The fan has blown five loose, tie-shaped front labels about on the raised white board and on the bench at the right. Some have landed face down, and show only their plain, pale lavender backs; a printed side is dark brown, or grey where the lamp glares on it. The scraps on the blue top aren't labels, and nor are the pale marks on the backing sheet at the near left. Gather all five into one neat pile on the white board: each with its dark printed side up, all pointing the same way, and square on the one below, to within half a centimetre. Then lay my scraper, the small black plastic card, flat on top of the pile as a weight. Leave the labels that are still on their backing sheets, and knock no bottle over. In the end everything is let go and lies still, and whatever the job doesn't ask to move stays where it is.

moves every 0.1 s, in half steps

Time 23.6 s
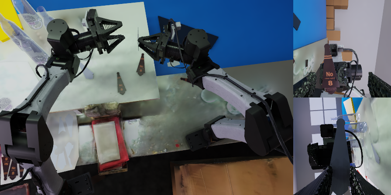C573 R497648344406507533505600492026 L484642350594500534500400501070

R498452499517498508500 L501510502
R498460499514498507500 L501510504
R498464499512498505500 L501508504
R498468499509498504500 L501508504
R499476498507498502500 L501508504
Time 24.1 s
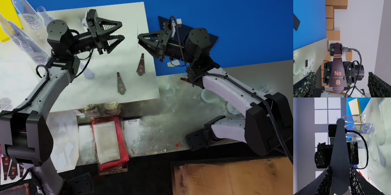C573 R497644345406503533502600497026 L484642350594500534499400501070

R499486496 L501508504
R501494496 L501508504
R501496496 L501508504
R501496496 L501508504
L501508504
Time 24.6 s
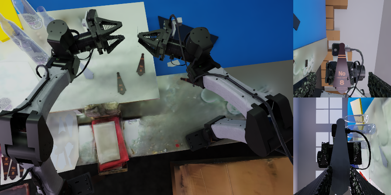C573 R497642344406501533501600499026 L484642350594500534499400501070

L501508502
R500504500 L501508502
R500506500 L501508502
R500506500 L501508502
R500506500 L501508502
R500506500 L501508502
R500506500 L512506499
R500506500 L524506496498498501500
R500504500 L535506493501496502500
